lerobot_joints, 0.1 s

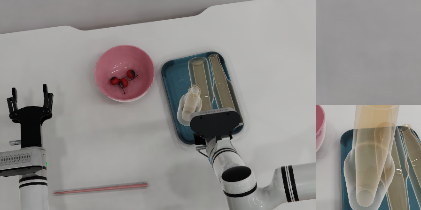R joints 44 110 20 86 5 -74 -82, 361 -114 37, 55 -6 -83, -3 -100 5, 27. L joints -19 -119 -56 -19 133 58 1, 497 286 126, 100 -3 -7, -4 -100 -6, 62. Camera 120 57 1033, 31 -6 -95, -18 -98 0
{"right_j1.pos": 43.6, "right_j2.pos": 109.6, "right_j3.pos": 20.5, "right_j4.pos": 86.1, "right_j5.pos": 5.0, "right_j6.pos": -74.1, "right_j7.pos": -81.8, "right_grip.pos": 43, "left_j1.pos": -18.9, "left_j2.pos": -118.6, "left_j3.pos": -56.1, "left_j4.pos": -19.4, "left_j5.pos": 132.6, "left_j6.pos": 57.8, "left_j7.pos": 1.2, "left_grip.pos": 100}

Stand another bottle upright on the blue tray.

{"right_j1.pos": 40.1, "right_j2.pos": 105.4, "right_j3.pos": 16.7, "right_j4.pos": 95.5, "right_j5.pos": -3.2, "right_j6.pos": -76.8, "right_j7.pos": -78.2, "right_grip.pos": 35, "left_j1.pos": -18.9, "left_j2.pos": -118.6, "left_j3.pos": -56.1, "left_j4.pos": -19.4, "left_j5.pos": 132.6, "left_j6.pos": 57.8, "left_j7.pos": 1.2, "left_grip.pos": 100}
